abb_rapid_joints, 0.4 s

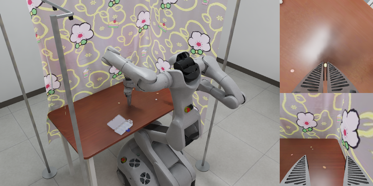R joints -144 4 9 -166 5 -24 6, 347 -265 157, 92 -2 -39, -2 -100 0, 118. L joints -43 20 135 -107 -29 18 -48, 433 55 32, 0 1 -100, -64 77 1, 8. Camera -840 1021 1233, 63 -53 -56, -65 -76 0
T_ROB_R: MoveAbsJ [-144.3,4.1,8.6,-165.5,4.7,-24.0,5.9], vmax, fine, tool0;
T_ROB_R: g_MoveTo 118.4;
T_ROB_L: MoveAbsJ [-42.9,19.8,134.8,-107.2,-29.1,17.9,-48.5], vmax, fine, tool0;
T_ROB_L: g_MoveTo 7.9;

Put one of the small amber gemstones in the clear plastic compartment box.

T_ROB_L: MoveAbsJ [-50.3,30.3,132.3,-125.3,-45.1,43.1,-42.3], vmax, fine, tool0;
T_ROB_L: g_MoveTo 6.2;
